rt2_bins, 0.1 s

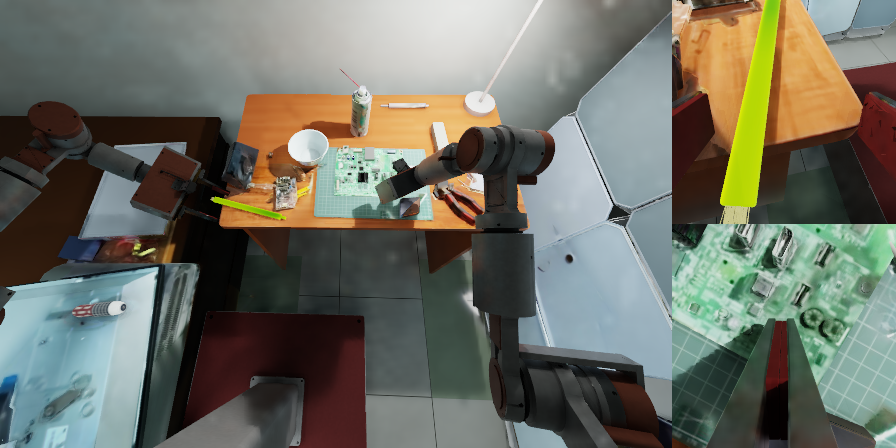R 576 -337 25, 34 18 -92, 47 -88 0, 0. L 522 112 20, -18 -81 -56, -98 21 0, 71. Camera 236 -210 591, 39 3 -92, 3 -100 -2

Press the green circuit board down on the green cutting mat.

0 127 128 127 128 128 128 255 128 128 127 128 128 128 42
